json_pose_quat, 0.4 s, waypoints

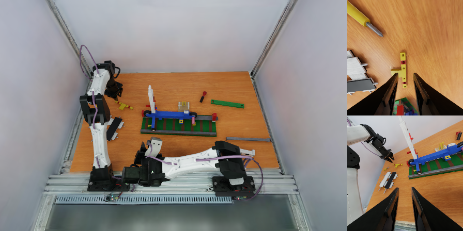R 130 113 192, 89 22 -40, 2 -90 -43, 24. L 496 333 61, 4 -2 -100, 88 -47 4, 31. Camera -173 -9 944, 52 0 -85, 0 -100 0
{"right": {"position": [0.130, 0.113, 0.192], "rotation": [0.196, -0.831, 0.107, -0.509], "gripper": 0.024}, "left": {"position": [0.496, 0.333, 0.061], "rotation": [0.019, 0.857, 0.515, 0.010], "gripper": 0.031}}

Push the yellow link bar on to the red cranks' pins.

{"left": {"position": [0.495, 0.342, 0.053], "rotation": [0.008, 0.845, 0.534, 0.013], "gripper": 0.030}}
